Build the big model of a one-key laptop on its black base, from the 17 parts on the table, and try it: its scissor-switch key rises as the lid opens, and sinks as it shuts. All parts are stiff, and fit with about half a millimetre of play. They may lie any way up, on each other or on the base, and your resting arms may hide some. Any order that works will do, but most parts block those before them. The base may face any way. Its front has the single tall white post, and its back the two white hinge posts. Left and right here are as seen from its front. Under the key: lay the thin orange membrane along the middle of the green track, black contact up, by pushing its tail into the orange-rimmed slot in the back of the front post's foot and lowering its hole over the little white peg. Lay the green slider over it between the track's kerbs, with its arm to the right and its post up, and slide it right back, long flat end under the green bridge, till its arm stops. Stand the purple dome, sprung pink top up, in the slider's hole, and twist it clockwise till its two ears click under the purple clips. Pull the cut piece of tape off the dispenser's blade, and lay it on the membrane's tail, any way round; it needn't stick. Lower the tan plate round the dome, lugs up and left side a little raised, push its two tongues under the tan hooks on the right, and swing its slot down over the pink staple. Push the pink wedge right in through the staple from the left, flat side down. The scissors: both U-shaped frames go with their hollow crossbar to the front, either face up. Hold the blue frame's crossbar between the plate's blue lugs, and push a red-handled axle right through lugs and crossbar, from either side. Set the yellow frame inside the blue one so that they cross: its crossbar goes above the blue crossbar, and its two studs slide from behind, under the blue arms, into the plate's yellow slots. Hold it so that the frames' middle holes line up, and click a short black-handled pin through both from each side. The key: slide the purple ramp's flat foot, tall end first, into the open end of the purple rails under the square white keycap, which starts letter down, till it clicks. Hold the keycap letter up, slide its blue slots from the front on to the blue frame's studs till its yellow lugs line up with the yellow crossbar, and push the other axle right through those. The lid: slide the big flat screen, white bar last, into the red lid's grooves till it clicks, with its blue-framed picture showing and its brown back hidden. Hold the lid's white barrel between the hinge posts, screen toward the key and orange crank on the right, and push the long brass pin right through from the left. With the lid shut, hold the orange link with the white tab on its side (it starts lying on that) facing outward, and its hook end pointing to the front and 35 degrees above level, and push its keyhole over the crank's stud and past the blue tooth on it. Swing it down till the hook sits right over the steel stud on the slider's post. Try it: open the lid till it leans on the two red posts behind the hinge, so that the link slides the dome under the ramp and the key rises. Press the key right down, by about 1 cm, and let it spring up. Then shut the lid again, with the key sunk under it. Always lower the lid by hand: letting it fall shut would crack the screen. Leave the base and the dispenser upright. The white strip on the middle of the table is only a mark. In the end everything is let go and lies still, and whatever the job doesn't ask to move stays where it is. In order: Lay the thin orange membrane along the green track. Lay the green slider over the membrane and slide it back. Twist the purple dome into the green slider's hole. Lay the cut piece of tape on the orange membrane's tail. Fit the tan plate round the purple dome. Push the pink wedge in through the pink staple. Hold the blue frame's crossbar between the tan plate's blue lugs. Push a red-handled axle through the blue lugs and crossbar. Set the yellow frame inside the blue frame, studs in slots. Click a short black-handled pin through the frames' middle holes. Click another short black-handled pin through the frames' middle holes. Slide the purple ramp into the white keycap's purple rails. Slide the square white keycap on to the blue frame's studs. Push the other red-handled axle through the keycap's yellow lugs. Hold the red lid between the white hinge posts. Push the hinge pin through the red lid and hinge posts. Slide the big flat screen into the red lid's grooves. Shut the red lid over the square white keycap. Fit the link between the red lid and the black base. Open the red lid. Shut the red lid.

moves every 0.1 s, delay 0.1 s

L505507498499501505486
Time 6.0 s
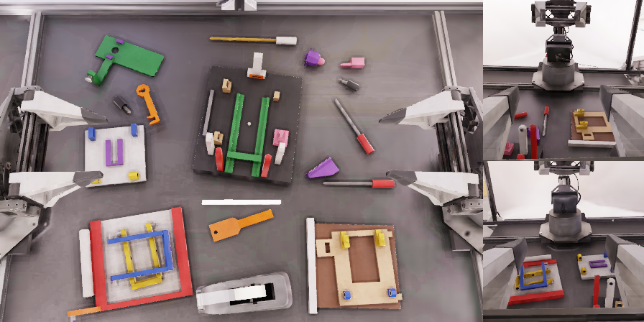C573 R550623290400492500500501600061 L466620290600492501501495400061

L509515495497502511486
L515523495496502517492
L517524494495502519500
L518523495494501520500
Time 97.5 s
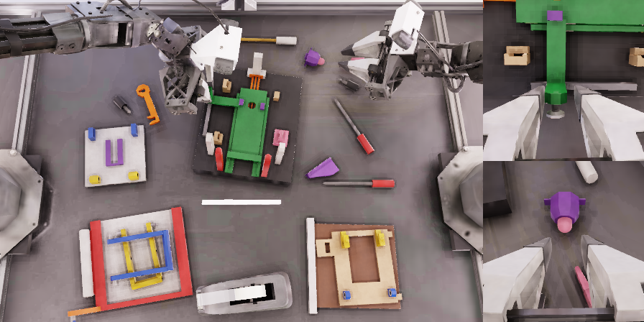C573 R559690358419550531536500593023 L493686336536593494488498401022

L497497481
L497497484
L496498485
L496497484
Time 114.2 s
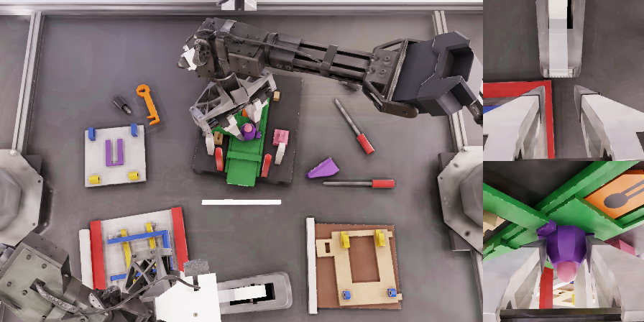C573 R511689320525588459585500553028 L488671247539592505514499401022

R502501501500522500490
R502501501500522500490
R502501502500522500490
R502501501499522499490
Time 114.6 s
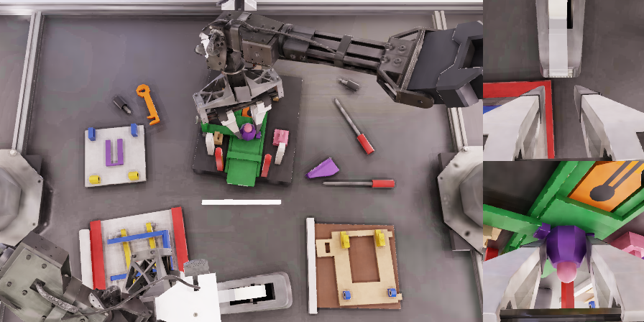C573 R510689320513588454596500528028 L488671247539592505514499401022

R502500502499522500490
R502501502500520500490
R503501502500519500490
R502500502500518500490
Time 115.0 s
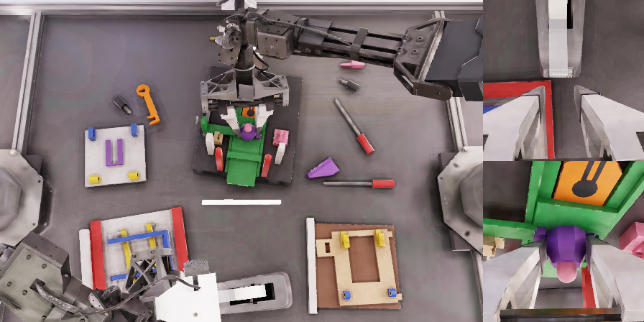C573 R510689320501588452600500503028 L488671247539592505514499401022

R502499501500518500490
R502500502500517500490
R502500502500515500490
R503499502500510500490
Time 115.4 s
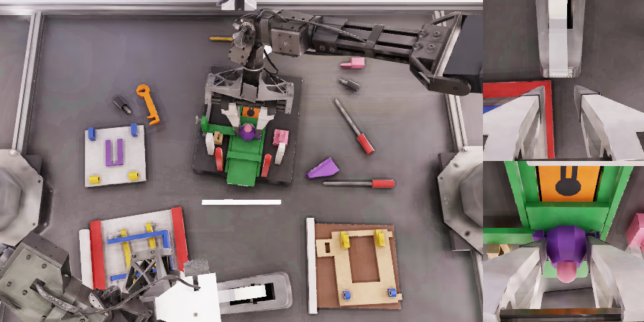C573 R510689320492588453599500483028 L488671247539592505514499401022

R503500501500505500490
R501501501500502499490
R501502500
R501502501
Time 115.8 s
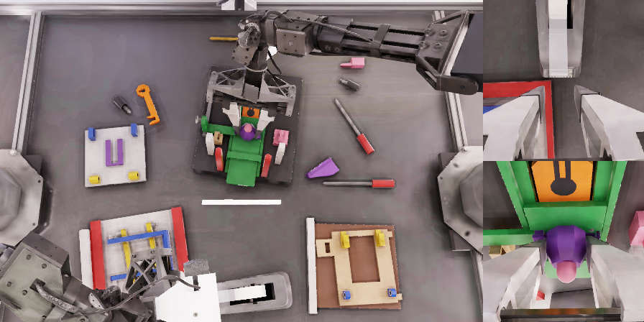C573 R510689320490588454598501481027 L488671247539592505514499401022

R501501501
R501502500
R501501501
R501502502
hold
R502502501
R501502501
R501502500
R501502501
R502502501
R501502501
R501501501
R501502500
R502502501500501498514
R502502501499501499510
R501501501500501499506
hold
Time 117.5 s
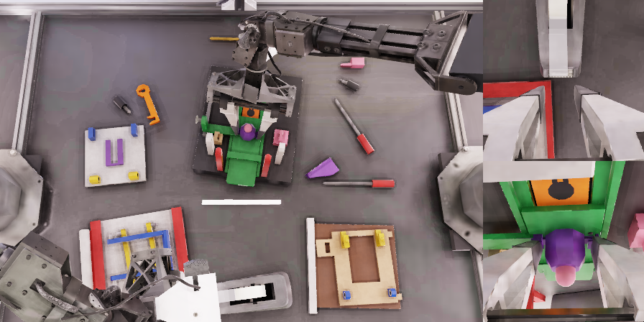C573 R510689320490588454598500480037 L488671247539592505514499401022

hold
hold
hold
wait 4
L503509503500499501513
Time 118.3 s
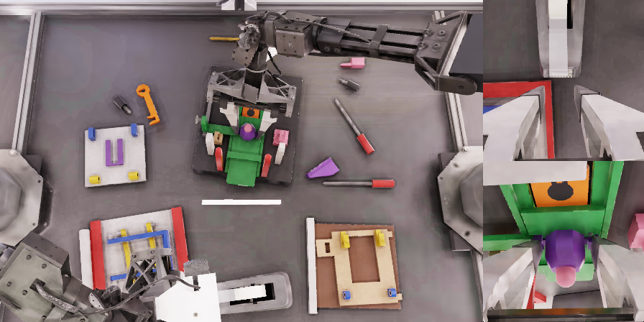C573 R510689320491588454598500480037 L488671247539592505514499401022

L505519507501499501513
L508528508501499501508
L510528506
L509523505
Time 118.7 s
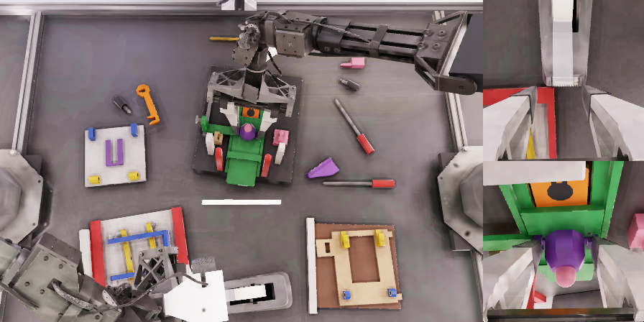C573 R510689320491588454598500480037 L490679248538592505514500401034

L508519503
L507516502
L506514502
L504510502
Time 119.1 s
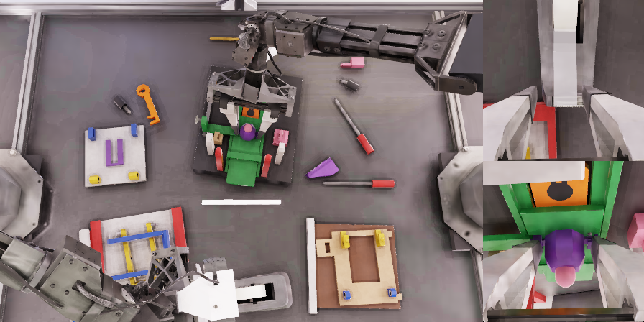C573 R510689320491588454598500480037 L492684249538592505514500401034

L505506501
L505506501
L506505500
L507504501
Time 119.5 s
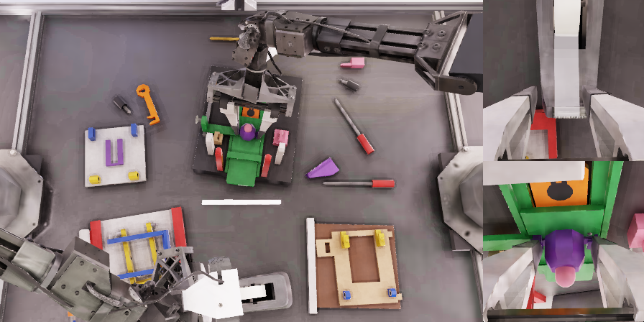C573 R510689320491588454598500480037 L494687249538592506514500401034

L505502499
L503501499
L501498497
L500497495499501499500
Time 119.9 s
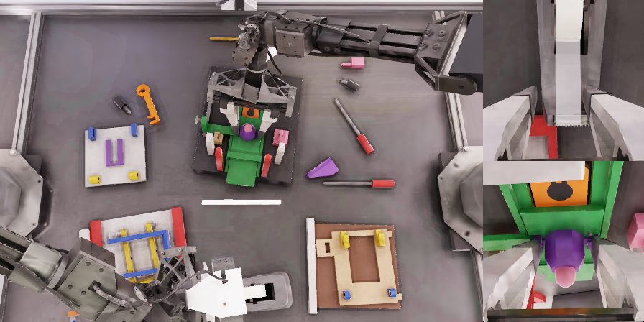C573 R510689320491588454598500480037 L494688249538592506514500401034

L501496495
L500498495
L500497496
L500497496
L500497496
L500497496
L500497496
L500497497
L500497497
L500497497
L500497497
L500497496
L500497497
L500493493
L500490490499501499500
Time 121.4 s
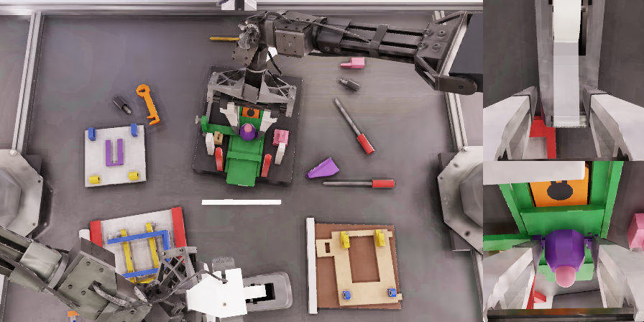C573 R510689320491588454598500480037 L494688249538592506515500401034

L500490491
L501491491
L502491492498502498500
L502491492
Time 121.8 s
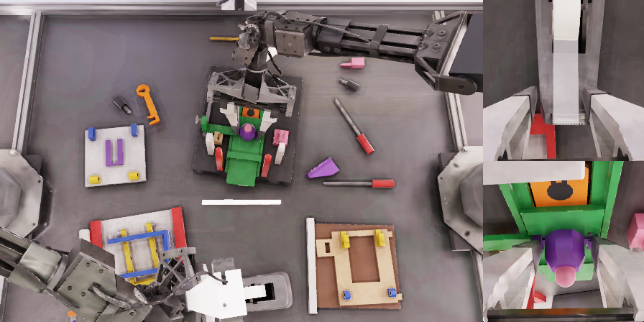C573 R510689320491588454598500480037 L494688249538592506515500401034

L502494494499501498500
L502496497
L502497498500500499500
L501497498
